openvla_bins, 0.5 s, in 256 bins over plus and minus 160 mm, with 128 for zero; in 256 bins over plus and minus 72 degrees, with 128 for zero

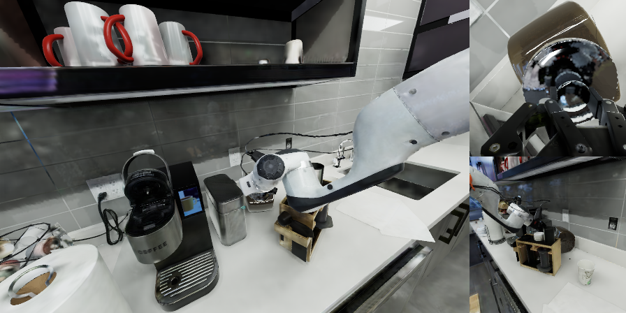R 117 147 697, 7 35 93, 90 39 -21, 42. Camera 550, -11 -94 -34

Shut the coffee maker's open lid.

124 114 92 128 128 129 180
